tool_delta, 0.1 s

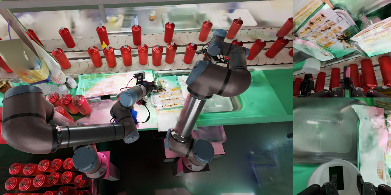R 427 942 797, -8 98 -17, -99 -10 -11, 40. L 31 804 587, 42 57 70, -86 0 51, 11. Camera 1072, -1 86 52, 100 1 0

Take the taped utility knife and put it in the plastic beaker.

R500500500500500500501 L499498500500500500489
